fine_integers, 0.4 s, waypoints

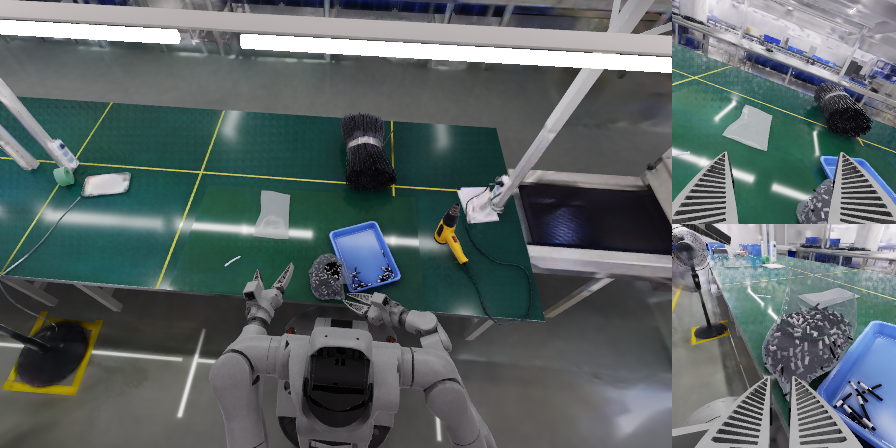R 330 -20 69, 39 79 -48, 89 -45 -1, 21. L 359 253 230, 93 -1 -36, 11 -94 33, 119. Camera -175 7 1374, 55 3 -84, 8 -100 1
33008,-1978,6949,-19710,-12118,-11713,2089,35879,25267,22956,23946,4140,16425,11907

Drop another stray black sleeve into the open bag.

34163,-3274,3808,-19089,-12654,-11430,2115,35879,25267,22956,23946,4140,16425,11907
